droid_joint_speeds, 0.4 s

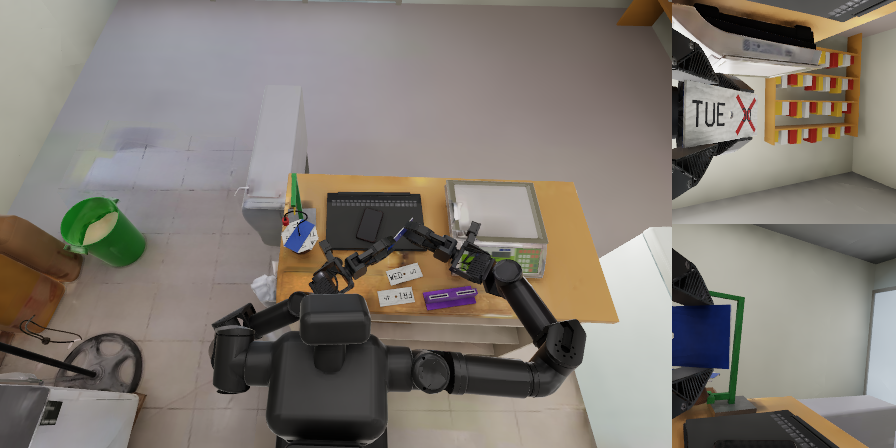R joints 71 -88 -59 -107 -152 40 27, 444 -225 213, 50 87 -3, 6 -7 -100, 55. L joints -22 24 -59 -130 112 -14 22, 391 -176 206, 56 -83 7, -5 6 100, 55. Camera -115 -23 1255, 48 2 -88, 4 -100 0

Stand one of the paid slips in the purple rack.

[0.00, 0.01, 0.00, -0.01, 0.00, 0.00, 0.00, 0.26, 0.00, 0.00, 0.00, 0.00, 0.00, 0.00, 0.01, 0.57]
